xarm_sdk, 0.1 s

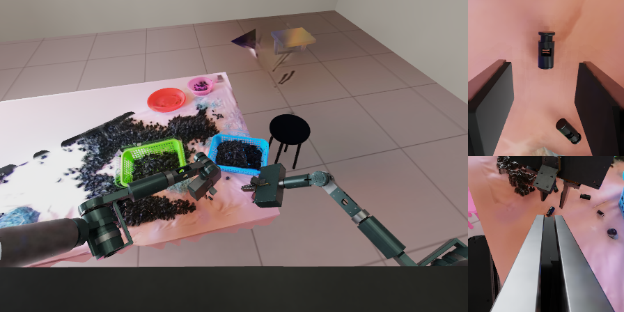R 475 -47 198, 20 76 -62, 97 -25 0, 0. L 532 119 42, 0 0 -100, -77 64 0, 34. Base. Camera 109 1 911, 59 0 -80, 0 -100 0
right.set_servo_cartesian([475.3, -46.6, 198.4, 179.8, -51.9, 75.7])
right.set_gripper_position(0)
left.set_servo_cartesian([531.9, 119.5, 42.3, 180.0, 0.0, -129.6])
left.set_gripper_position(364)
base.move(0.0, 0.0, 0.0)

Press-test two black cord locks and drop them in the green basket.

right.set_servo_cartesian([475.3, -46.7, 198.4, 179.8, -51.9, 75.7])
left.set_servo_cartesian([528.6, 117.2, 22.4, 179.7, -0.2, -129.5])
left.set_gripper_position(355)
